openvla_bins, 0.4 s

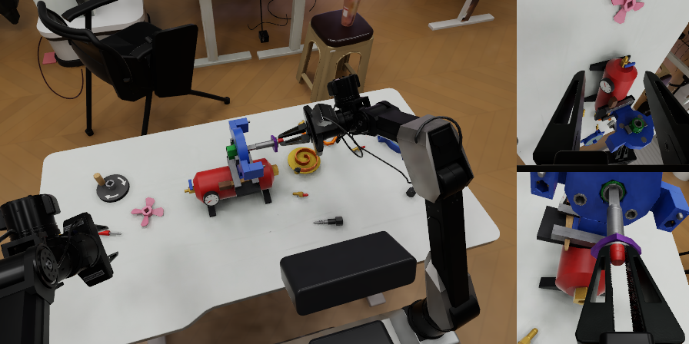R 61 -78 811, -96 28 9, -25 -94 25, 12. L -287 134 644, 2 4 100, -39 -92 5, 46. Camera 805, 0 -57 -82

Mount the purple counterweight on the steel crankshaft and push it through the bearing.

121 129 127 128 128 128 0 128 128 128 128 128 128 124
